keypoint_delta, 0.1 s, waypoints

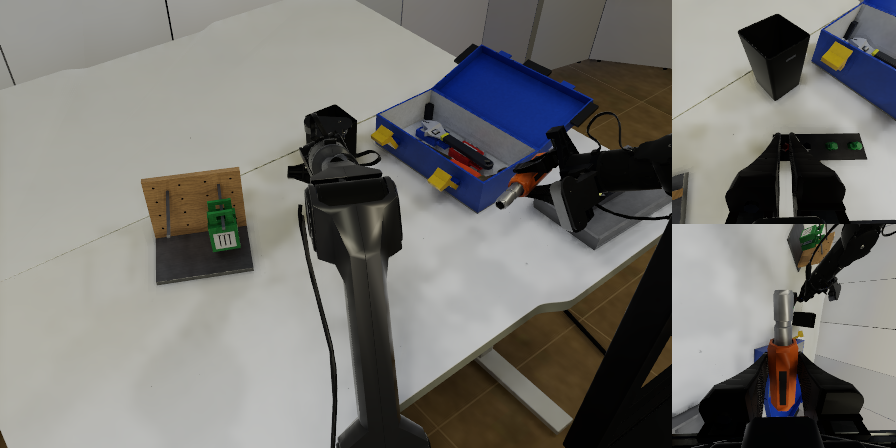R 287 616 756, -64 55 53, -41 -83 37, 32. L -5 733 902, 4 74 67, 100 0 -6, 8. Camera 803, 0 68 73, 100 0 0

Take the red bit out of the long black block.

R501501500487473512513525488 L501470500494500501502500499
